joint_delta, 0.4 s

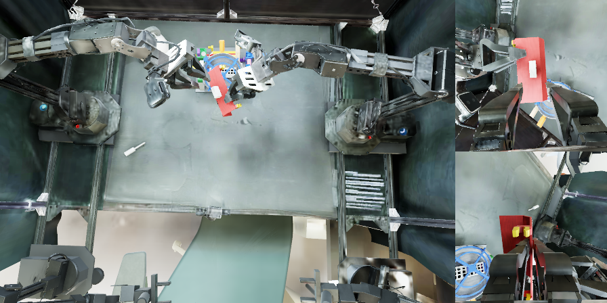R joints -10 -12 16 30 44 41, -12 -23 293, -24 71 -67, -35 58 74, 2. L joints 9 -16 12 -18 51 94, 20 47 325, -15 -70 -69, -23 71 -67, 31. Camera -291 -28 1016, 18 0 -98, 4 -100 0

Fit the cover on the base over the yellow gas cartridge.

R500500500500500500498 L493517507502474500499
